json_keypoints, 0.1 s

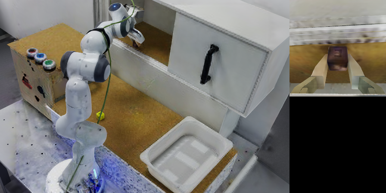R 629 242 277, 52 -3 -85, 6 100 0, 34. Camera -619 -875 1287, 59 48 -65, 67 -74 7
{"arm": {"points": [567.0, 245.6, 379.4, 627.6, 214.6, 277.0, 630.7, 268.6, 276.7]}}

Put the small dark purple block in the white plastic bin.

{"arm": {"points": [527.1, 223.1, 397.7, 586.8, 204.9, 294.7, 589.5, 225.1, 294.7]}}
